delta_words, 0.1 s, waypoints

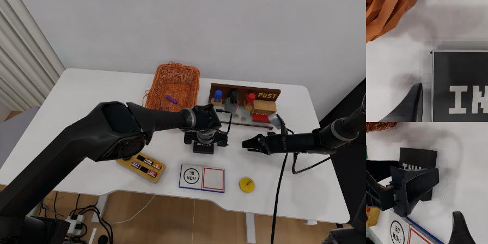R 234 628 318, -76 61 24, 64 76 12, 37. L 80 659 353, 3 97 24, 100 -1 -9, 98. Camera 681, 0 83 56, 100 0 0

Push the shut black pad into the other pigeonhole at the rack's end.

R left 1 away 1 tipaway 0 open 1 L up 67 tipaway 0 open 1
